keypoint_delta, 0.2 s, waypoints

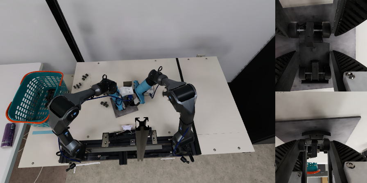R -53 878 447, -59 79 -18, 26 -2 -97, 50. L -103 897 430, 21 98 5, 25 0 -97, 49. Camera 1061, -1 86 50, 100 1 0

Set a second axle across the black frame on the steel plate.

R496508497501497487497497507 L501500501494500511502500485
